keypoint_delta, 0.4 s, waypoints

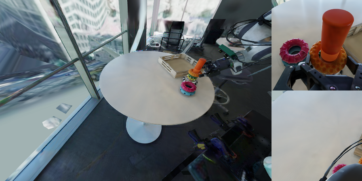R 441 372 536, -81 57 13, 18 3 98, 84. Camera 466, 1 72 69, 100 -2 0

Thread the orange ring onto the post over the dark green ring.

R498505500507506542500501477
